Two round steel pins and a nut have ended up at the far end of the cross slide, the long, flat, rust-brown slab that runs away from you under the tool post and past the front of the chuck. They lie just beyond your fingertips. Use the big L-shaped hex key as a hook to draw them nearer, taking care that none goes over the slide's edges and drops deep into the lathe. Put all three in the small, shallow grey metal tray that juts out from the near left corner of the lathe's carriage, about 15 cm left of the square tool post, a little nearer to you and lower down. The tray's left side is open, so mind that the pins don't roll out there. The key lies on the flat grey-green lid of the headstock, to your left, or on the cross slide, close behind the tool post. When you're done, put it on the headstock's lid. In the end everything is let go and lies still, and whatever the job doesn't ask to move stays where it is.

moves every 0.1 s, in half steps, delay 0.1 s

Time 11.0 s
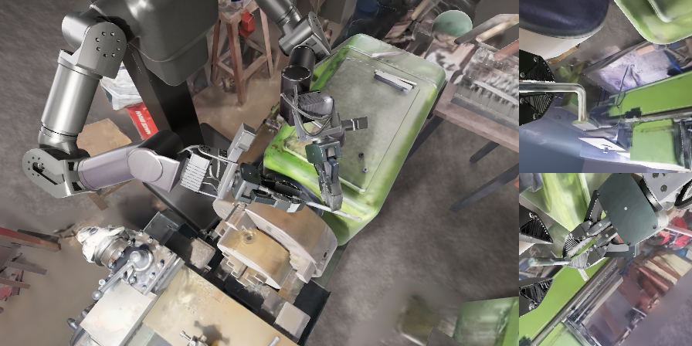C564 R525679317591539485508448415041e383666335 L544688314521552417528416454011e528674448

hold
hold
R500502500500500500460
R500500500500500500460
R500500500500500500471
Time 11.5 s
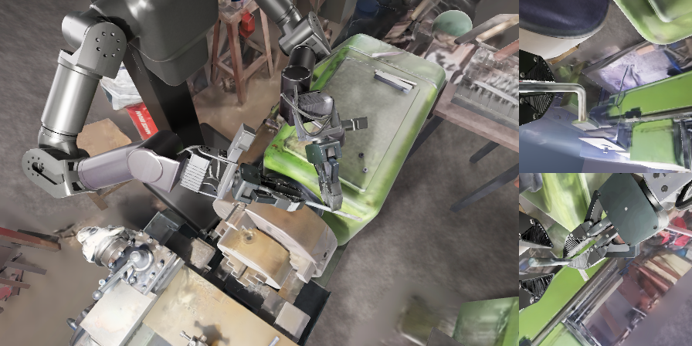C564 R525679317591539485508448415020e383666335 L544688314521552417528416454011e528674448

R501500501500498500490
R501500501500498500491
R501500501499500501491
L500498500500500500529
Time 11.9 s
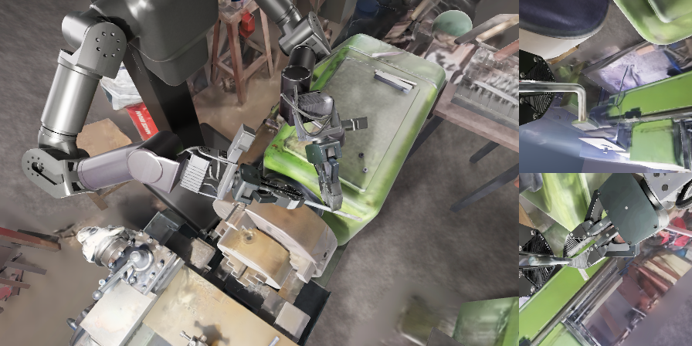C564 R525679317591539485508448415010e383666335 L544688314521552417528416454011e528674448

L500498500500500500529
L500500500500500500524
L500504500500500500510
hold
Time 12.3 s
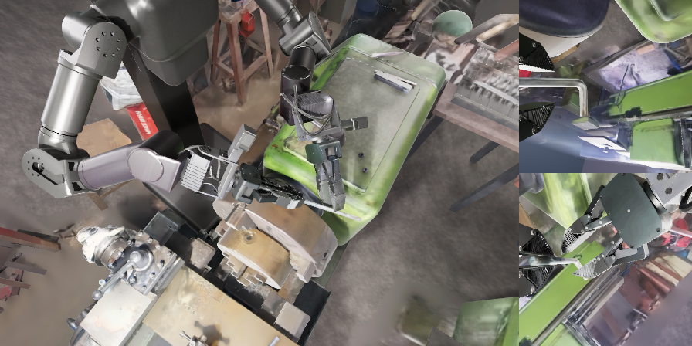C564 R525680317591539485509448415010e383666334 L544687314521552417528415454037e528674448

hold
hold
hold
R490502471508508501491 L496490520
R482506444520518501491 L492478536
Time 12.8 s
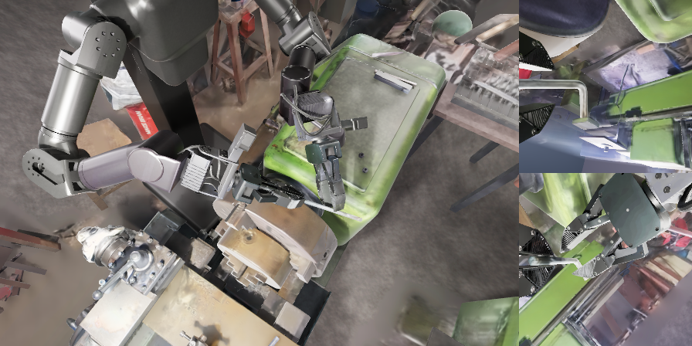C564 R525679317591539485508449414010e383666335 L544687315521552417528416454039e528674448

R477512426521522503491 L492472539
R477512429521522503491 L492476536
R476518431524522503491 L493480531
R477518432523522501491 L493482528
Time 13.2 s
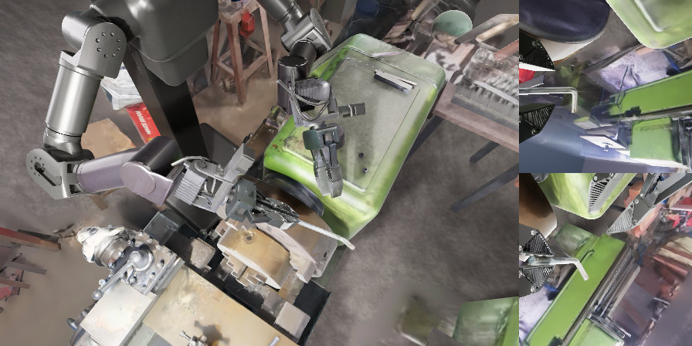C564 R520682304587544478496462407010e384668335 L542683322521552417528416454039e530675453

R477522432521524503491 L494486524
R478524434523524501491 L495486521
R480526438523524501491 L496490517e512492511
R478530436523524501491 L496490514e512490508
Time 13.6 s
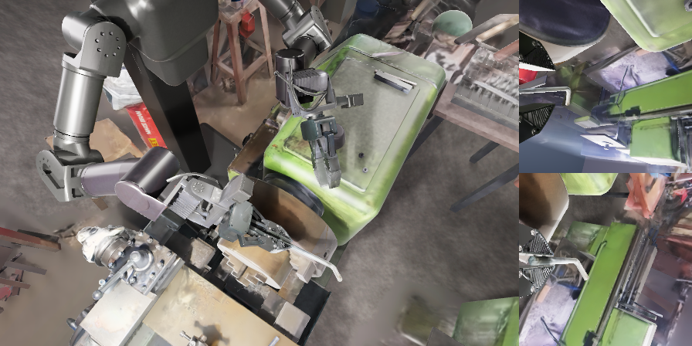C564 R516687290582550471480477405010e388671337 L541680327521552417528416454039e531675456

R481532442523522501491 L498490510
R481536442523524501491 L497490508
R482540447521524500491 L497496505
R482542449521522500491 L499496501
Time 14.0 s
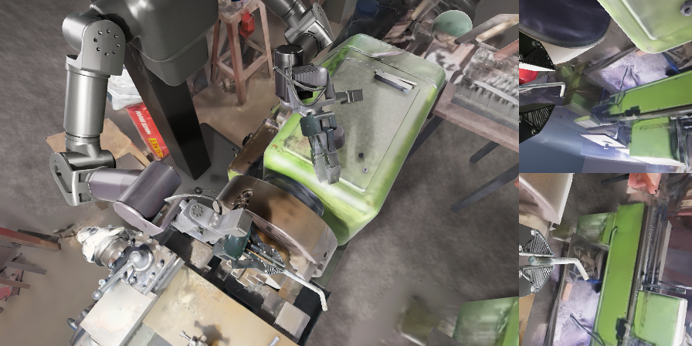C564 R512694278576556466464492407010e394674338 L541679328521552417528416454039e533674457

R480548451523522501491
R482548452523524501491
R486550457523524501491
R485552459523524501491
